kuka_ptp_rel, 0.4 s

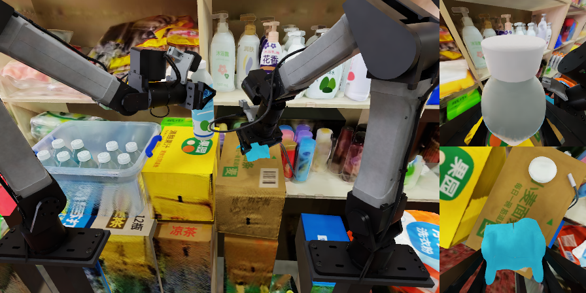R joints 32 98 58 -26 3 7, 326 -112 271, 36 17 -92, 43 -90 0, 66. L joints -39 84 41 32 -2 -1, 354 33 435, 79 -58 -20, -60 -80 0, 61. Camera -319 -54 683, 84 5 -54, 6 -100 0

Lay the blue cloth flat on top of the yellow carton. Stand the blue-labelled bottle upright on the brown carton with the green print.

R: PTP_REL {A1 -0.07, A2 0.09, A3 -0.08, A4 0.05, A5 -0.03, A6 -0.07}
R: GRIP(60.1)
L: PTP_REL {A1 -0.45, A2 -2.06, A3 -1.80, A4 -0.45, A5 0.41, A6 0.21}
L: GRIP(20.8)
